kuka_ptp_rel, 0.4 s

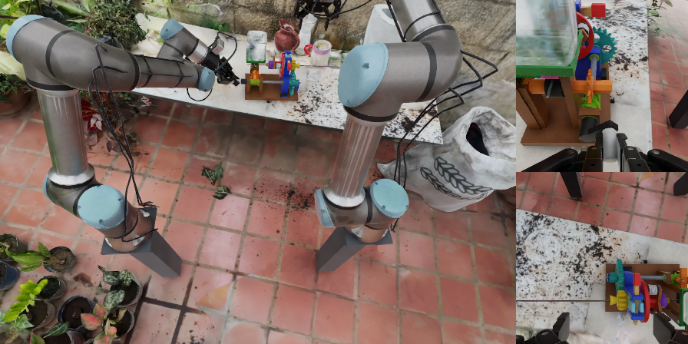R joints 93 -75 69 -84 -88 4, 593 -240 313, 0 3 -100, 2 100 3, 87. L joints 59 -63 103 -155 -127 -129, 561 38 107, -2 -69 -72, -100 2 1, 17. Camera -341 3 944, 49 -4 -87, -4 -100 2

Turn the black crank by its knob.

R: GRIP(87.6)
L: PTP_REL {A1 -0.24, A2 0.72, A3 1.38, A4 -2.26, A5 0.12, A6 -0.27}
L: GRIP(0.0)
